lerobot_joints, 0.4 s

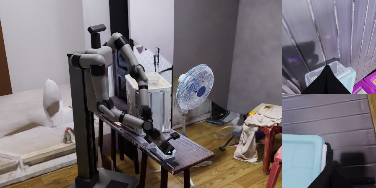R joints -2 2 -3 -75 -35 26 -53, 525 -98 48, 33 49 -81, 76 -65 -8, 0. L joints -44 -16 -109 -37 -90 -36 -43, 413 -4 41, 43 28 -86, 61 61 51, 0. Camera 890 -1583 993, -33 88 -34, 94 35 0
{"right_j1.pos": -1.8, "right_j2.pos": 2.0, "right_j3.pos": -3.1, "right_j4.pos": -75.3, "right_j5.pos": -34.9, "right_j6.pos": 26.1, "right_j7.pos": -52.8, "right_grip.pos": 0, "left_j1.pos": -43.6, "left_j2.pos": -16.0, "left_j3.pos": -108.8, "left_j4.pos": -37.1, "left_j5.pos": -90.0, "left_j6.pos": -36.0, "left_j7.pos": -43.4, "left_grip.pos": 0}

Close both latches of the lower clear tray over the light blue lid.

{"right_j1.pos": -2.3, "right_j2.pos": -1.8, "right_j3.pos": -5.4, "right_j4.pos": -72.3, "right_j5.pos": -36.4, "right_j6.pos": 27.6, "right_j7.pos": -50.4, "right_grip.pos": 0, "left_j1.pos": -45.2, "left_j2.pos": -12.8, "left_j3.pos": -108.6, "left_j4.pos": -38.7, "left_j5.pos": -89.7, "left_j6.pos": -35.9, "left_j7.pos": -41.0, "left_grip.pos": 0}
